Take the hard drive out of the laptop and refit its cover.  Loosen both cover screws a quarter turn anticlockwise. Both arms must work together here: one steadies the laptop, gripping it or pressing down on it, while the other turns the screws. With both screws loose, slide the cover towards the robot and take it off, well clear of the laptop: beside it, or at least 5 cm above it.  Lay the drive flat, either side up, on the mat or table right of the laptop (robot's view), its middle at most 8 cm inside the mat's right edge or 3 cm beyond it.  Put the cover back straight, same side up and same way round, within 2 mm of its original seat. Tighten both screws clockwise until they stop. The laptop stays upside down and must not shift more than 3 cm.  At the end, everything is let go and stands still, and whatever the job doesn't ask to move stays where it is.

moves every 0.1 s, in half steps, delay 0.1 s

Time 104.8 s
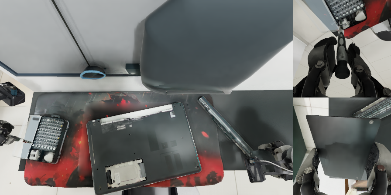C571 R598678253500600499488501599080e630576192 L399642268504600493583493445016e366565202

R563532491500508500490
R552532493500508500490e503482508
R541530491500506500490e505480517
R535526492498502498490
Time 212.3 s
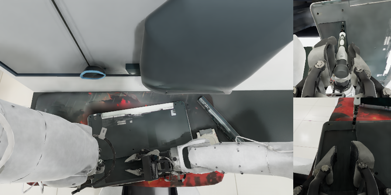C571 R476677248402516487487500599021e595611248 L458655253494600498496502600016e449513251

R512488500 L513492502500482500490
R519484505 L519496503500470500490
R539488515 L525500504502466500490
R557492523 L525502504500464500490
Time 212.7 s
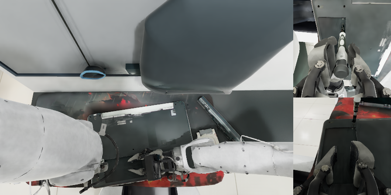C571 R480675249402517487487500599021e598608247 L461654253494600497477502597016e448513251

R568498529 L525502502500464500490
R570498530 L525500504500466500490
R544498519e525492481 L516500501500480500490
R544498519e523494480 L515502504500480500490
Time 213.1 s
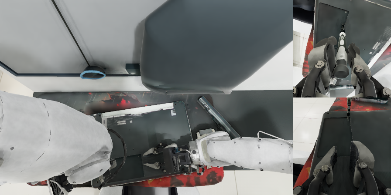C571 R493676254403518487486500599021e604604245 L465654254495600495456502590016e446514253

R555496523 L518502501500470500490
R543498523 L514502502500478500490
R542498521 L514502502500478500490
R554496521 L519502503500470500490
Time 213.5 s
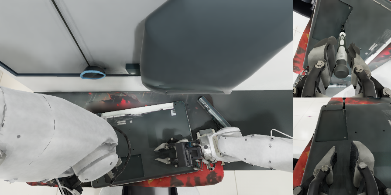C571 R501675257402517486486500599021e608602243 L468654254495600494440502580016e445516254

R546502520 L514500502500480500490
R516502509 L516500501500478500490
R500502498 L519502503500468502490
R498506498 L525502504500464500490
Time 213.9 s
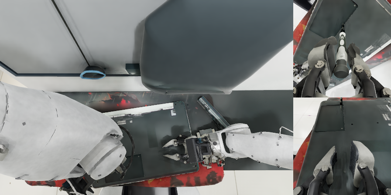C571 R508676260402518487487500599021e609601242 L471654254496600493425501566016e444517256

R497508496 L525502504500464500490e479520518
R495506497 L525502504500464500490e479520518
R497510496 L527502501500464500490
R497510496e497512492 L525500502500464500490
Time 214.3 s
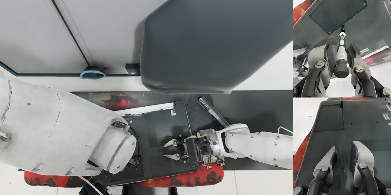C571 R507677261402516487487500599020e608602242 L476654255498600493410501544016e441520259

R499510496e501510492 L525500502500464500490
R501508496 L525502504500464500490
R501510496 L525502504500464500490
R501510496 L523502502500464500490
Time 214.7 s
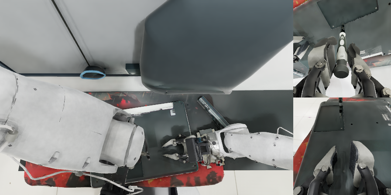C571 R507677261402516487487500599020e608603242 L481654256500600492402501518016e440523261

R501510496 L523502502500464502490e489522516
R501510496 L523502502500464502490e491522516
R501510496 L524502500500468500490
R501510496 L514502502500480500490
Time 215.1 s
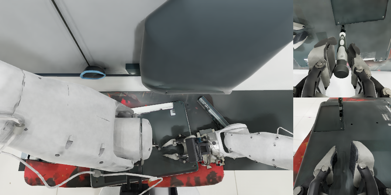C571 R507677261402516487487500599020e608603242 L485654256501600492400500494016e439526263

R501508496 L510502500500484500490
R501508496 L510502500500482500490
R501510496 L512504500500484500490
R501510496 L508504501500490502490
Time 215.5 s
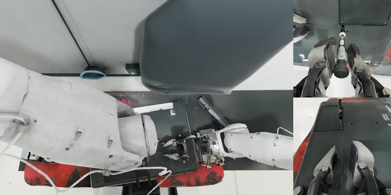C571 R507677261402516487487500599020e608603242 L488654257502600493402501479016e440527264

R501510496 L504506499500494502490
R501508496 L502510500
R501508496 L502510500
R501510496 L500506500e495510505
